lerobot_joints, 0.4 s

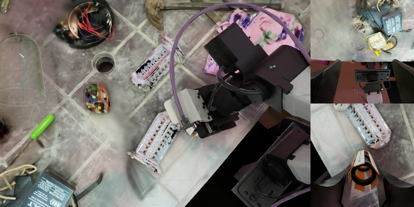R joints -4 62 36 -50 -36 -68, 190 -171 80, 24 58 -78, 93 -37 1, 38. L joints 10 85 109 -88 5 10, 272 269 310, 44 -1 -90, -2 -100 0, 87. Camera 149 0 764, 18 -19 -96, -71 -70 0
{"right_j1.pos": -4.5, "right_j2.pos": 62.1, "right_j3.pos": 35.8, "right_j4.pos": -49.8, "right_j5.pos": -36.2, "right_j6.pos": -68.4, "right_grip.pos": 44, "left_j1.pos": 10.0, "left_j2.pos": 85.4, "left_j3.pos": 109.2, "left_j4.pos": -87.7, "left_j5.pos": 5.0, "left_j6.pos": 10.0, "left_grip.pos": 100}

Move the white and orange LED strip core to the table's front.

{"right_j1.pos": -4.4, "right_j2.pos": 62.1, "right_j3.pos": 35.2, "right_j4.pos": -49.6, "right_j5.pos": -36.3, "right_j6.pos": -68.3, "right_grip.pos": 89, "left_j1.pos": 10.0, "left_j2.pos": 85.4, "left_j3.pos": 109.2, "left_j4.pos": -87.7, "left_j5.pos": 5.0, "left_j6.pos": 10.0, "left_grip.pos": 100}
